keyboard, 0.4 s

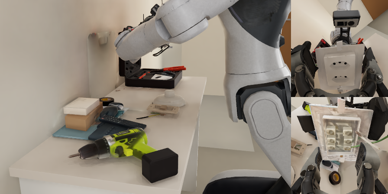R 22 116 1281, -24 -2 -97, -74 -65 20, 66. L 50 74 1270, 42 -20 88, 73 65 -21, 88. Camera 388, 0 28 96, 100 1 0

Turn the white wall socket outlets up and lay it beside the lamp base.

R> d3 w11 L> a3 f4 s9 e1 j1 x41
